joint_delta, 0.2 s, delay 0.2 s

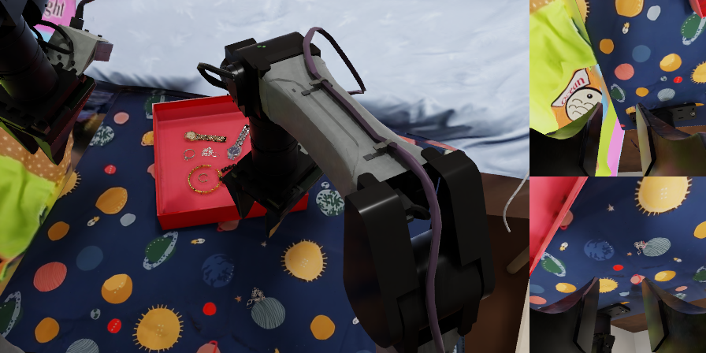R joints 32 112 98 -80 1 66, 275 -26 115, -4 -4 -100, -57 -82 6, 44. L joints 2 99 102 -86 -1 22, 298 258 202, 12 2 -99, -33 -94 -6, 35. Camera -47 -71 708, 55 7 -83, 12 -99 0

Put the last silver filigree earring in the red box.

R538346193686487600501 L500500500500500500501
